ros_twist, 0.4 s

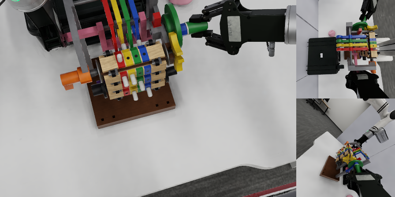R 405 -101 251, 44 82 -37, 64 0 77, 20. L 450 122 242, 2 -10 -99, -100 0 -2, 10. Camera 110 69 822, 32 -9 -94, -27 -96 0

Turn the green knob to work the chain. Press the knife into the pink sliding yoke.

right_twist: {linear: {x: 0.000, y: 0.000, z: 0.000}, angular: {x: 0.00, y: 0.00, z: 0.00}}
right_gripper: {position: 0.007}
left_twist: {linear: {x: 0.000, y: -0.002, z: 0.001}, angular: {x: 0.02, y: -0.01, z: 0.00}}
left_gripper: {position: 0.025}
